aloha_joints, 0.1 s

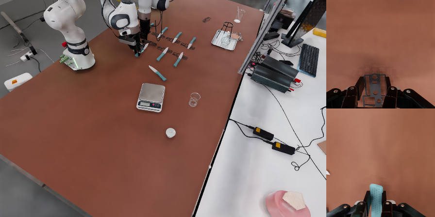R joints 9 3 30 -166 -21 175 148, 263 -269 44, 9 7 -99, -100 -2 -9, 22. L joints -37 44 -37 -107 37 140 85, 201 -71 24, -2 -3 -100, -1 100 -3, 41. Camera 866 -1163 848, -21 55 -81, 88 46 8
[-0.651, 0.763, -0.642, -1.870, 0.648, 2.444, 1.478, 0.46, 0.162, 0.058, 0.522, -2.901, -0.358, 3.061, 2.588, 0.25]

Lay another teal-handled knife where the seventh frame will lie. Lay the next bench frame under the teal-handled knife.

[-0.651, 0.769, -0.643, -1.863, 0.643, 2.441, 1.478, 0.01, 0.159, 0.055, 0.529, -2.904, -0.346, 3.060, 2.580, 0.00]
